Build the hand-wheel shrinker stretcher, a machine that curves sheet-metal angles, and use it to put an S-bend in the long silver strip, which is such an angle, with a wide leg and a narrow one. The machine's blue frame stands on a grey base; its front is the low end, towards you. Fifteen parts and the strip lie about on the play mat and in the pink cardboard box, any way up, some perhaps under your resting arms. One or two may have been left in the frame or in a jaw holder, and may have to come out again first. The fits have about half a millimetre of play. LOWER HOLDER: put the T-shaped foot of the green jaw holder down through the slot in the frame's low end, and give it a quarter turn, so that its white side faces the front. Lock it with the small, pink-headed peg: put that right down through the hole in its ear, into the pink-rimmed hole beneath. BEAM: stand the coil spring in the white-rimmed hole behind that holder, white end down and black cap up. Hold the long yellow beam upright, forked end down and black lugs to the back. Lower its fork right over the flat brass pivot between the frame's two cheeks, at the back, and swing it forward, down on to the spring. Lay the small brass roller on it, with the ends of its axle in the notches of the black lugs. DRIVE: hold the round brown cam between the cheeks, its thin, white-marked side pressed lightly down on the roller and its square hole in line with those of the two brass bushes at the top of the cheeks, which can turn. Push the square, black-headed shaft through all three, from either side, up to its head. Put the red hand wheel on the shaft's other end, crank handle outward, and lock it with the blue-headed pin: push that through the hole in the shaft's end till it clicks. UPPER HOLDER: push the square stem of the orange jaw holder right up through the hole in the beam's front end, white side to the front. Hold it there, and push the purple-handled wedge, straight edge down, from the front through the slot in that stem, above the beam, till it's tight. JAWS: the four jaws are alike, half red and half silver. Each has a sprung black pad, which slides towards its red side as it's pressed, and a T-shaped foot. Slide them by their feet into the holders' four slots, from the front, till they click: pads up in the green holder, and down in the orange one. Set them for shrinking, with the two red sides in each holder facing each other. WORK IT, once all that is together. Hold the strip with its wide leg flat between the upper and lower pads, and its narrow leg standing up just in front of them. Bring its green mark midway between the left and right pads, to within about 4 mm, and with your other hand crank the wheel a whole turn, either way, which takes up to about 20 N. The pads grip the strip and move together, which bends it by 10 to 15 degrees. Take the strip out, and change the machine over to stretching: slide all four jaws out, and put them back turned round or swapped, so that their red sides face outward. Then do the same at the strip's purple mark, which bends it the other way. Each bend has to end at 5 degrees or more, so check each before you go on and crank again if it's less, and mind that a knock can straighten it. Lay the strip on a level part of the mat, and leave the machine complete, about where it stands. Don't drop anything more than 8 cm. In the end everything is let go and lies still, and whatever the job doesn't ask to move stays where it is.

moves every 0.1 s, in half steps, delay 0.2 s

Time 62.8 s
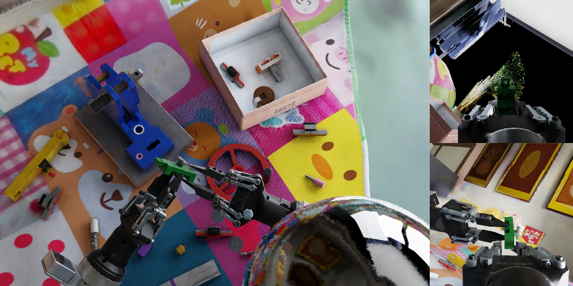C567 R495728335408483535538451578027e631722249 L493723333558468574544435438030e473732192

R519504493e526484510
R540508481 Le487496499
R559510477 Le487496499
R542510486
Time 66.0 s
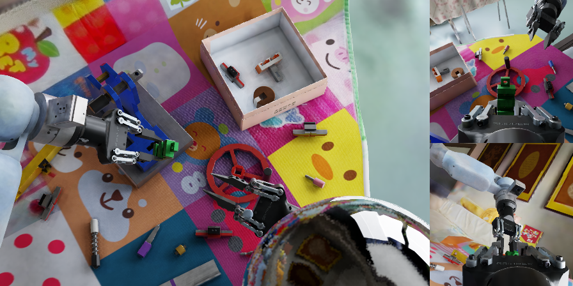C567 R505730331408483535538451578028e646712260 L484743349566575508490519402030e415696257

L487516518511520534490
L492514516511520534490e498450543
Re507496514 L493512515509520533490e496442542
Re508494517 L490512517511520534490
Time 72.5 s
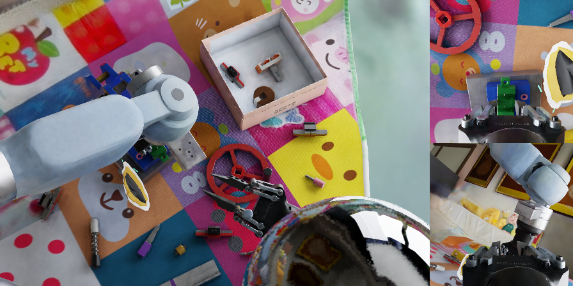C567 R504730331408483535538451578028e650710268 L476762360483596522420500440030e426651293

L500504500
L499504502
L497504501
L498504499
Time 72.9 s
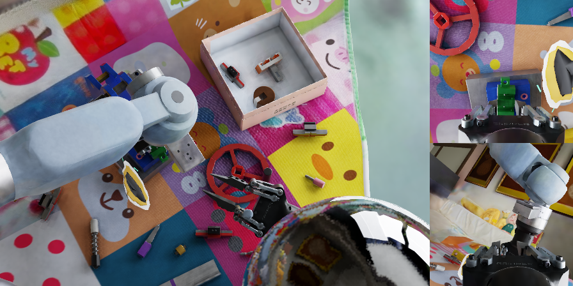C567 R504730331408483535538451578028e650710268 L476762360483596523420500441030e425650293

L500504500
L499504502
L497504501
L498504499
L500504500
L499504502
L497504501
L497504501500516500490
L499504502500530500490
L497504501500536500490
L497504501500536500490
L497504501500536500490
L498504499500536500490
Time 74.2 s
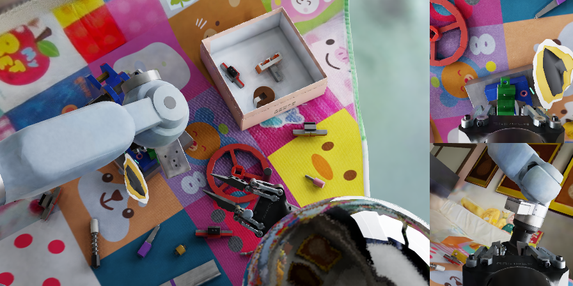C567 R504730331408483535538451578028e650710268 L476762361489596526408500462030e423648290

L498504499501534498490e481506480
L497504501501534498490e481508478
L500504500500534500490
L499504502500534500490
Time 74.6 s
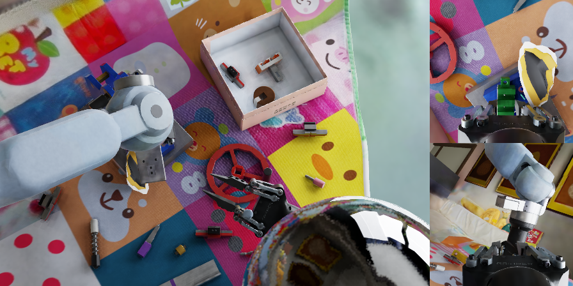C567 R504730331408483535538451578028e650710268 L476762361497596528401500488030e420647287

L497504501500534500490
L497504501500534500490
L497504501500534500490
L497504501501534498490
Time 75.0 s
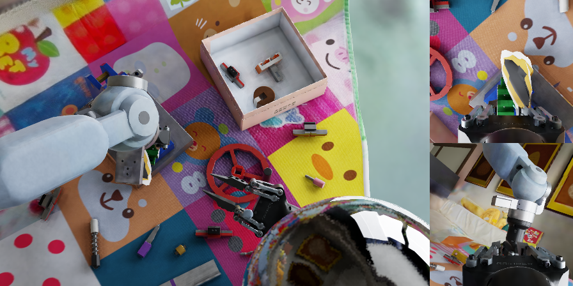C567 R504730331408483535538451578028e650710268 L476762361503596528401500514030e418646284

L497504501501534498490e506470501
L497504501500534500490e514458509
L497504501499536502490
L497504501499534502490
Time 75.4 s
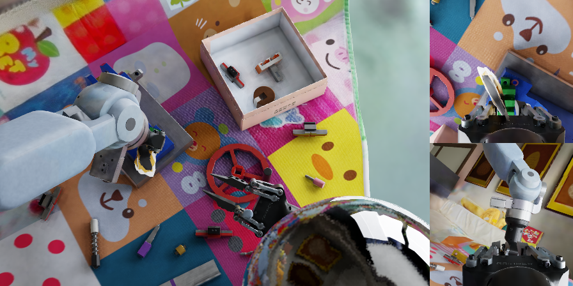C567 R504730331408483535538451578028e650710268 L476762362511596527407501536030e418643283

L497504501500534500490e520466514
L497504501500534500490e530454521
L497504501499536502490
L497504501499536502490
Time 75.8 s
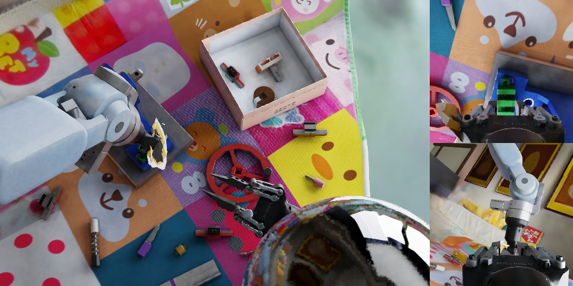C567 R504730331408483535538451578028e650710268 L476762362518596523421500561030e421636285

L497504501500520500490
L497504501e510488507
Le508490506
L497504501
